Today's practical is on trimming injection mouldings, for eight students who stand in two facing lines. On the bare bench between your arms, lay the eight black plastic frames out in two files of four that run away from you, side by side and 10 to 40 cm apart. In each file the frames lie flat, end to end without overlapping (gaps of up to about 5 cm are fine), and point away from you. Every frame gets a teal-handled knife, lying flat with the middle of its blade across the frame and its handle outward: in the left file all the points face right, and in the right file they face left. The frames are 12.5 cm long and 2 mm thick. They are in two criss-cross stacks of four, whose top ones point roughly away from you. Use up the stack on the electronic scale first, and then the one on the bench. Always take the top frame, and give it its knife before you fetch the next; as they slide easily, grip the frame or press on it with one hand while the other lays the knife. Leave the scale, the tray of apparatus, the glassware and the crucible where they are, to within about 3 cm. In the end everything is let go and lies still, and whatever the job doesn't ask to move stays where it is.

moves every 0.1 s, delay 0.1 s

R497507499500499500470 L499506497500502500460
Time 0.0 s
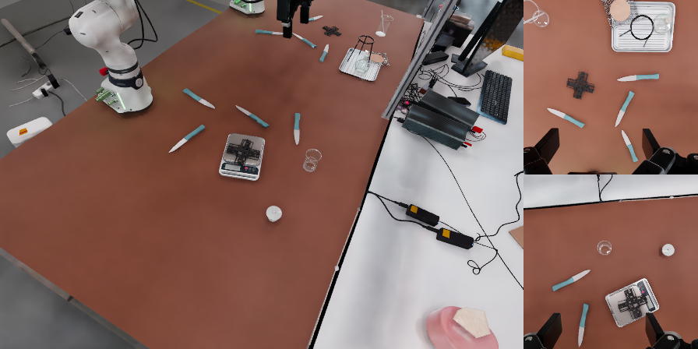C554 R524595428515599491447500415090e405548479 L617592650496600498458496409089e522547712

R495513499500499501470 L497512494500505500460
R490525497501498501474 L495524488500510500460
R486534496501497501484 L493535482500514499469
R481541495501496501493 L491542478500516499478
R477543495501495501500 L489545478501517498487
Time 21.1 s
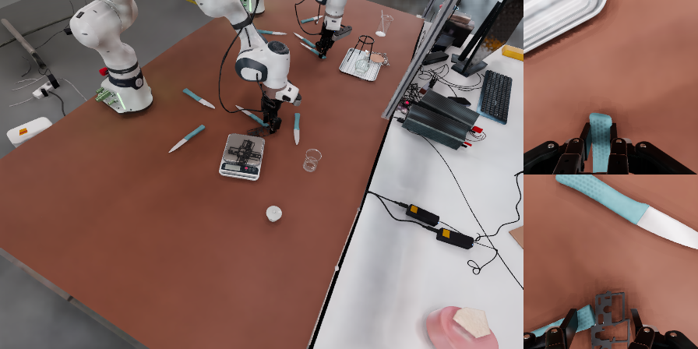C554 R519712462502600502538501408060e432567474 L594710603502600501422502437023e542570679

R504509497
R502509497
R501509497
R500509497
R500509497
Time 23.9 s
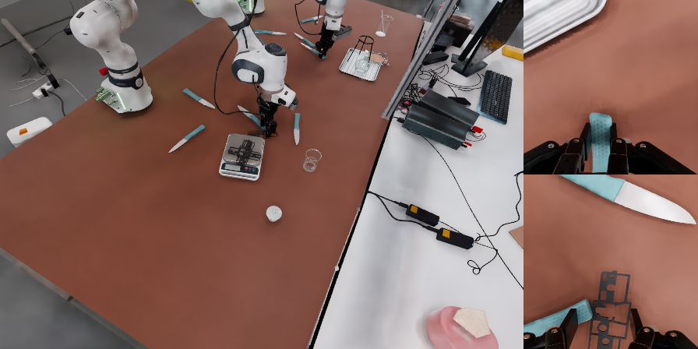C554 R515712457501600500530500405060e431566474 L594710603502600501422502437023e542570679

R481514501
R481515501
R480516500
R480516500
R480516500
R480516500
R480516500
R480516500
R480516500
R480516500
R480516500
R480516500
R480516500
R480516500
R480516500
R480516500
R500500500500500500500
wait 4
R499496500
R499492500
R504485500500503500500
R510479500501506501500
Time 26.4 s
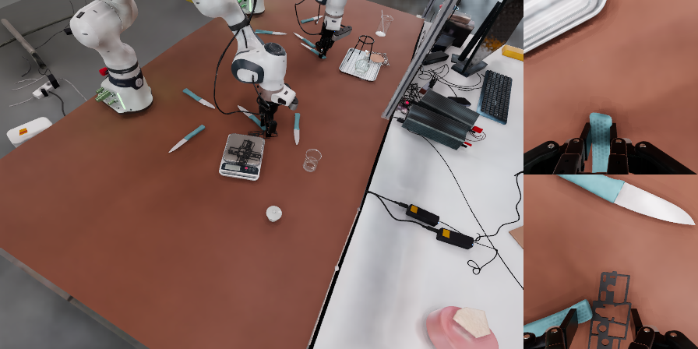C554 R515712457501600499530499405060e431565474 L594710603502600501422502437023e542570679

R514480500501507501500
R515483500501507500500
R514489501501506500500
R512494502502506500500
R511497502502505500500
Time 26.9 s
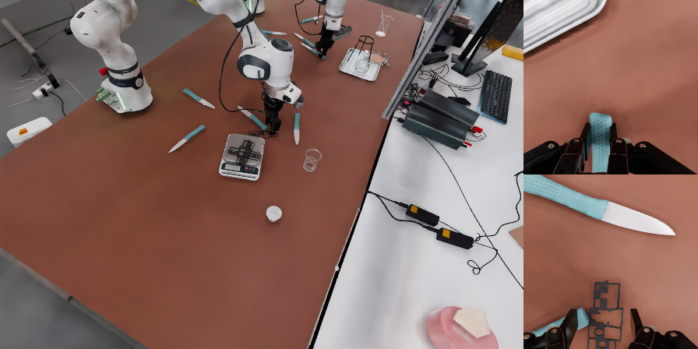C554 R520708456500600499523499403060e431566475 L594710603502600501422502437023e542570679

R511498502502505500500
R511497501502505500500
R509496502502504500500
R506495502502503500500
R504495502
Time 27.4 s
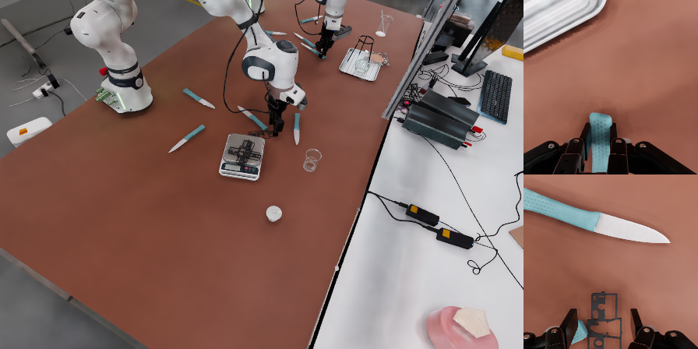C554 R523709456500600500519500402060e433568474 L594710603502600501422502437023e542570679

R502495502
R501495502
R500494502
R500495502
R499495501
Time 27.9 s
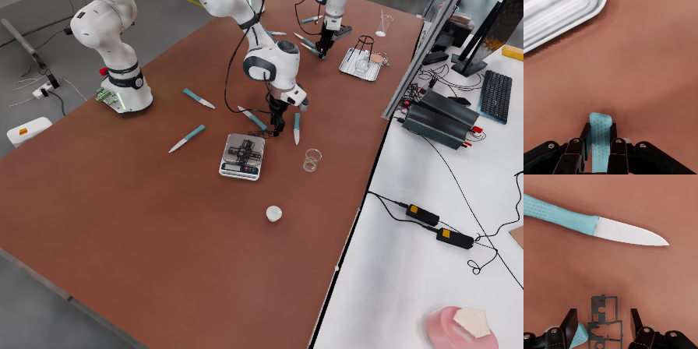C554 R524709456500600501517501401060e434568474 L594710603502600501422502437023e542570679

R499496501
R498496500
R498497500
R498497500
R498497500
R498498500
R498498500
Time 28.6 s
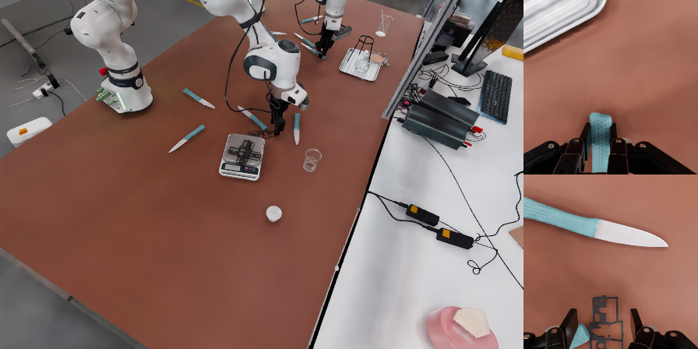C554 R524708456500600501516501401060e434568474 L594710603502600501422502437023e542570679

R497500500
R497500500
R497501500
R498501500
hold
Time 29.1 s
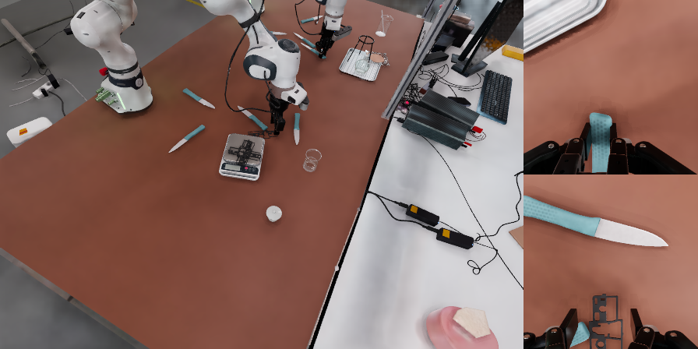C554 R524708456500600501517501402060e433568474 L594710603502600501422502437023e542570679

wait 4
R501506499
R502513498
R502513498
R504516498
R506519498499499499500
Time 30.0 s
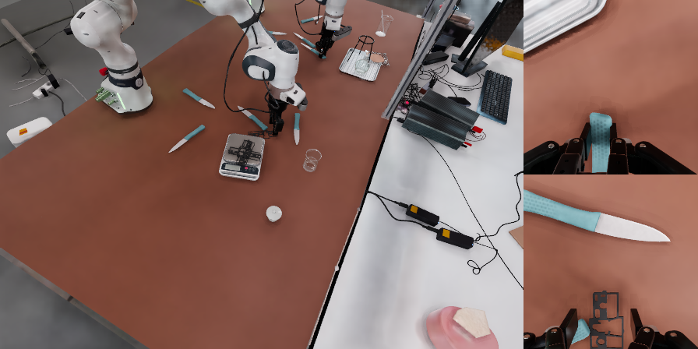C554 R522708456499600501517501401060e433568474 L594710603502600501422502437023e542570679

R506520498
R507520499
R507518498
R507516498
R507514498
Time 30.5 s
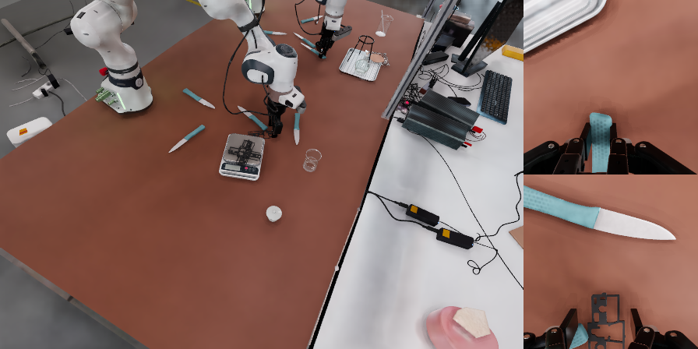C554 R522712456499600501517502402060e435569474 L594710603502600501422502437023e542570679

R507514498
R506513498
R505513498
R504513497
R503513497
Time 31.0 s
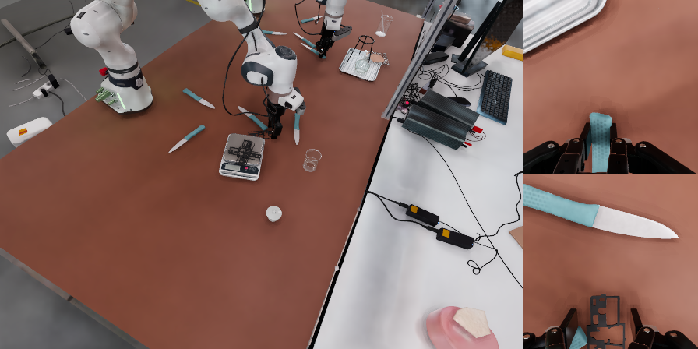C554 R522713456499600501517502402060e435570474 L594710603502600501422502437023e542570679

R503512498
R504511498
R505509498
R506509498
R506509498
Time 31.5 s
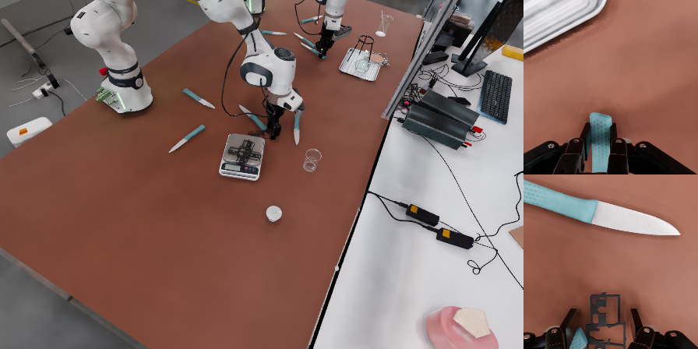C554 R521714456499600501517501402060e435570474 L594710603502600501422502437023e542570679

R505508498
R505507498
R505504498
R504504498
R503504499
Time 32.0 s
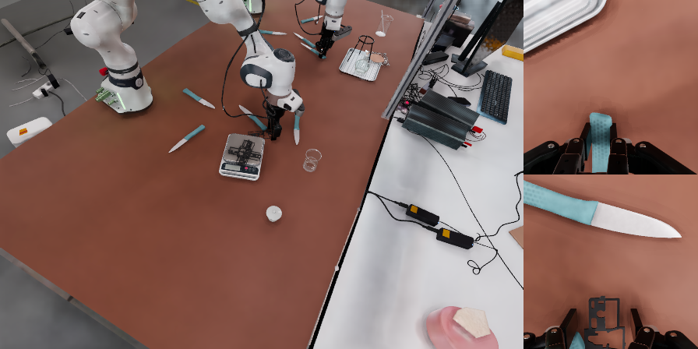C554 R522715456500600501518501402060e436571474 L594710603502600501422502437023e542570679

R502504499
R502504499
R501504499
R501504500
R500504500
R500504500
R500504500
R500504500
R500504500
R500504500
R503501500500501501460
R505498501500501501460
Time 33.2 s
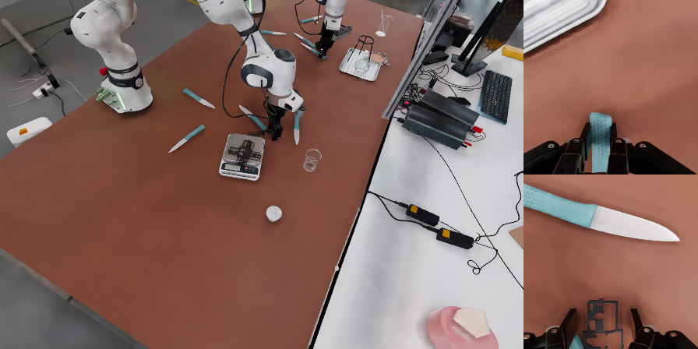C554 R523715456500600500519500402059e436571474 L594710603502600501422502437023e542570679

R504499500500501501460
R500500500500500500460
R500500500500500500460
R499500500500500500460
R499500500500500500460
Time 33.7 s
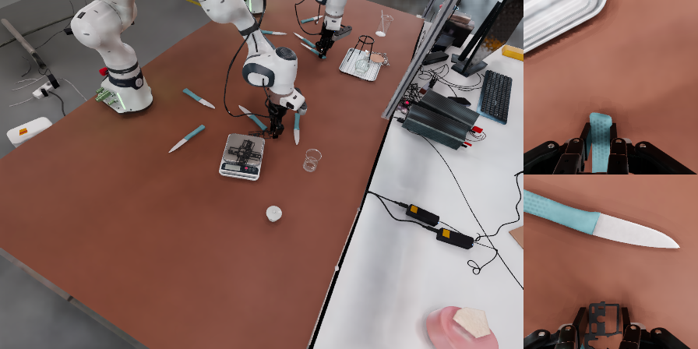C554 R524715456501600500519500402040e436571474 L594710603502600501422502437023e541570679

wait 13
R500497499 L500496500
R501494497 L500492500
R503485495 L498485502
R503475494 L495479505
R502463498500499500490 L492482508500495500490
R499452502501497501490 L490486509500489501490
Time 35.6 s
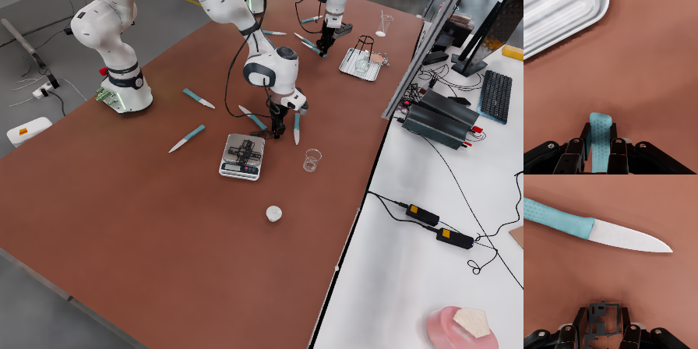C554 R526713455502600500519499402040e436570474 L594706603503600501423503437023e540569680

R497452515501489502490 L490493509500482501490
R496455527501481502490 L491497507500477502490
R497466538501476502490 L493500505500473501490
R496476544501473502490 L495500503501472501490
R496484544501473502490 L496500502501472501490
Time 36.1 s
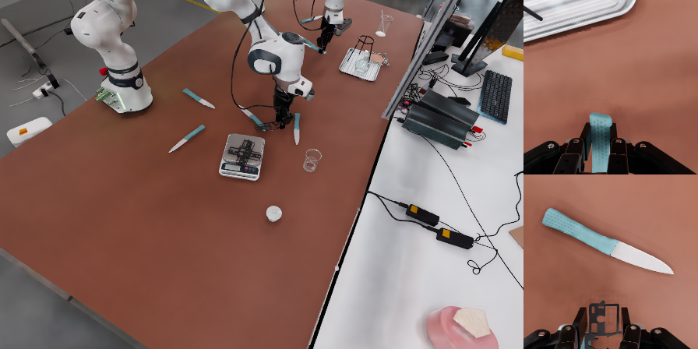C554 R530703461503600500536499407040e433567476 L592705605502600501439502421023e538566682

R496487543500472503490 L495499501501472501490
R497488541500472502490 L496498501500471501490
R498488541500472502490 L497498501500471500490
R500489540500472502490 L497498501500471500490
R501490540500472502490 L496499501501471500490
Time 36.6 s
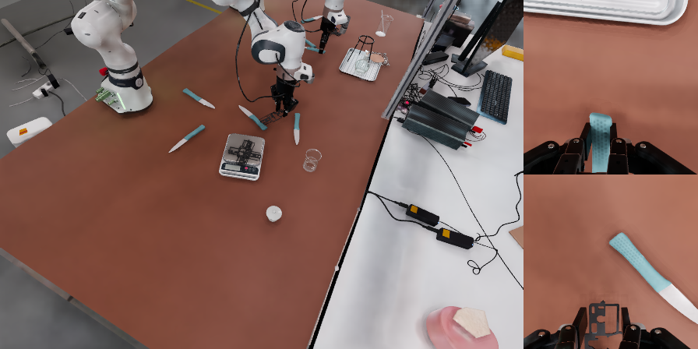C554 R531702477502600500566499425040e434567479 L592705606501600502470502405023e537566681

R503491540500472502490 L496499501500471501490
R504492540500472502490 L496499501500472501490
R505492540500472502490 L496499501500472501490
R505492540500472502490 L497498501501471500490
R506492539500472502490 L496498501501471500490
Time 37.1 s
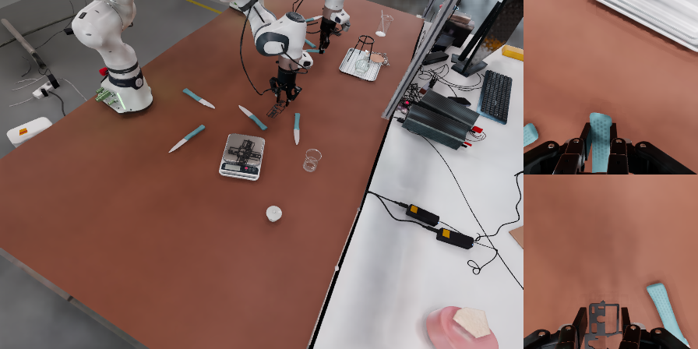C554 R534703493502600501588499452040e436569482 L591706606500600503505502400023e535566680

R506492539500472502490 L496498501500471500490
R507492539500472502490 L496498500500472500490
R507492539500472502490 L496498501500472500490
R507492540499472502490 L497498501500472500490
R507492540499472502490 L497498501500471500490
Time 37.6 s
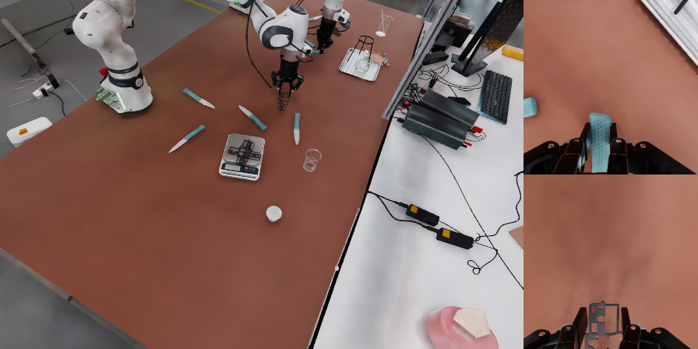C554 R537703508501600501599499485040e439572484 L591706606499600503539503408023e533565679

R508492540499471502490 L497498501500471501490
R508492540500471502490 L497498500500471501490
R509492539500472502490 L497498500500472500490
R509491539500472501490 L497499500500472500490
R509491539500472501490 L496499500500472500490
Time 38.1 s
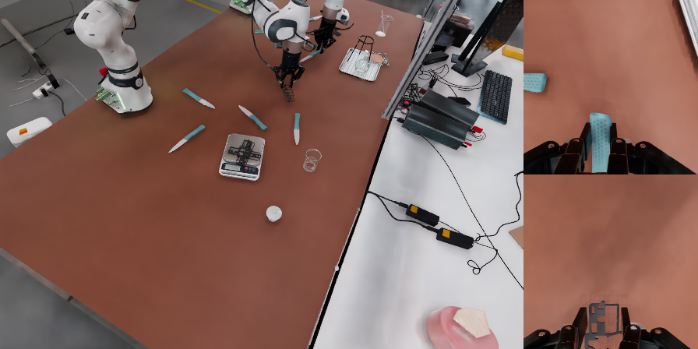C554 R540704523500600500598500521040e443576488 L590706607498600503569503427023e532565678

R509491540500472501490 L497499500500472500490
R509491540499472502490 L496499501500476500490
R510491540499472502490 L495500502499481500490
R510492540500472501490 L494500503499488500490
R511493541500472501490 L495500503499493499490
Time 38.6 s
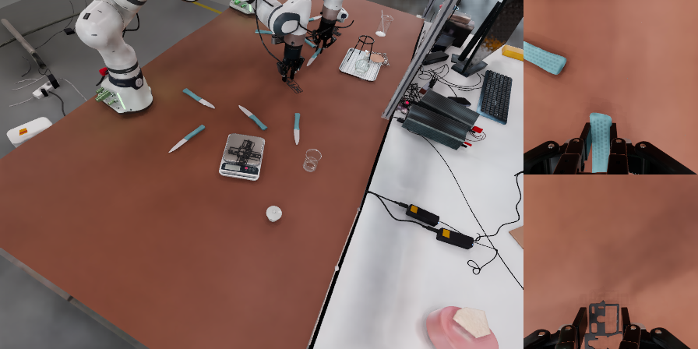C554 R542704538500600500585500553040e446582493 L589707608496600503587505450023e530565677

R511494540500472501490 L497500502499496499490
R511494540500472501490 L498499500498497498490
R511496540500472501490 L500499498498498498490
R512497540500472501490 L501498497498499498490
R512499539500477502490 L501498496
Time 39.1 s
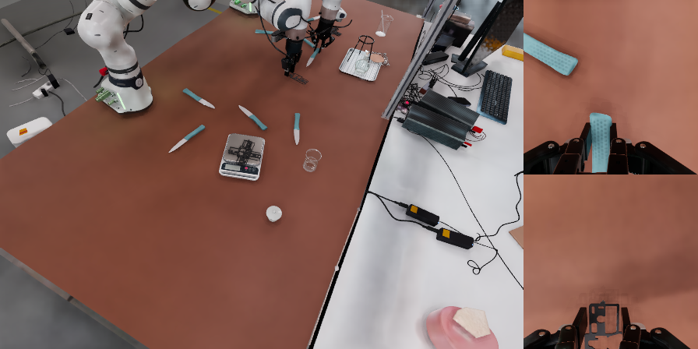C554 R545706553501600499561500579040e450590498 L588707610496600503589505454023e529564677

R511499536500484502490 L502498496
R510497527500490501490 L502498496
R510496523501494501490 L501499497
R509495518501497501490 L500499498
R508493514
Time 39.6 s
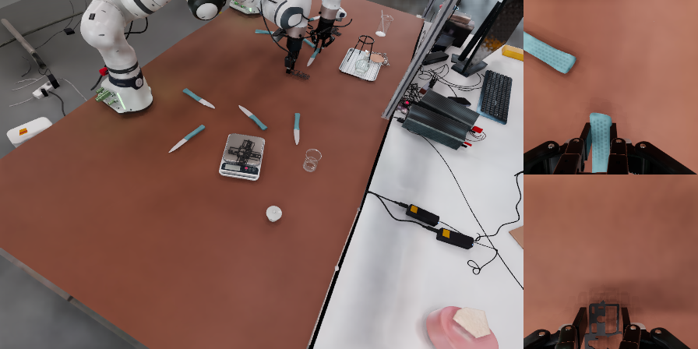C554 R548711565500600499546501589040e453600505 L588707609497600502589504455023e529564677

R507492512
R505492511
R505491510
R504490510
R504490509
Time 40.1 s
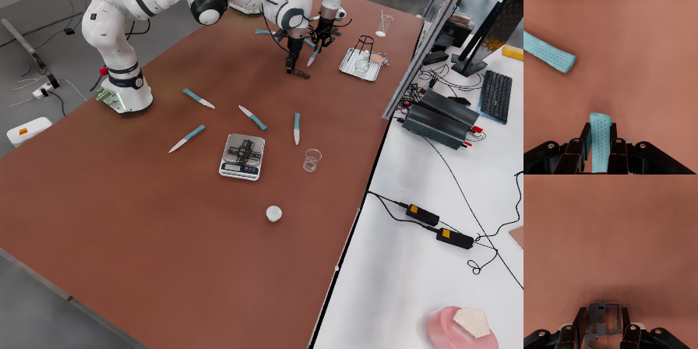C554 R549713569500600500546500589040e453605508 L588707609498600502589503455023e528564677

R504489508
R504489506
R503488504
R503487502
R502486500
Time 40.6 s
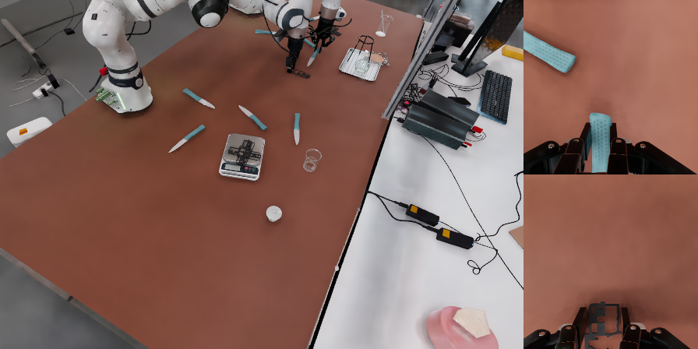C554 R550714572500600500546500589040e454608510 L588707609498600502589503455023e528564677

R502486500
R501486500
R501486500
R501487500
R500490501
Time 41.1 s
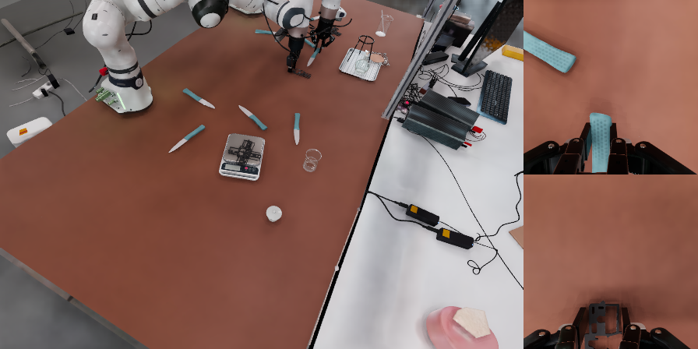C554 R551713571500600499546501589040e453608511 L588707609498600502589503455023e528564677

R498493501
R497496501
R497498500
R497498499
R498498499
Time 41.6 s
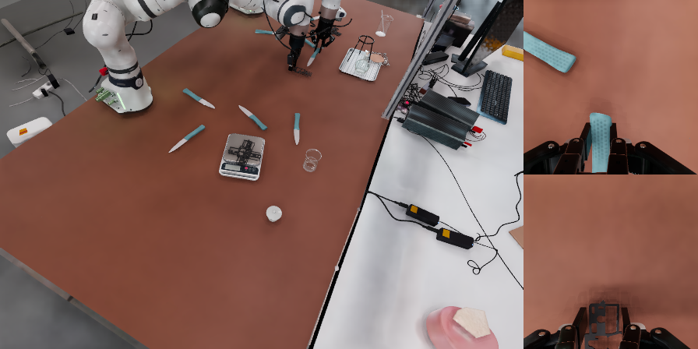C554 R551711572500600499545501589040e453608511 L588707609498600502589503454023e528564677

R498498499
R498499499
R497499499
R497500499
R497500499
R498501498
R499501498
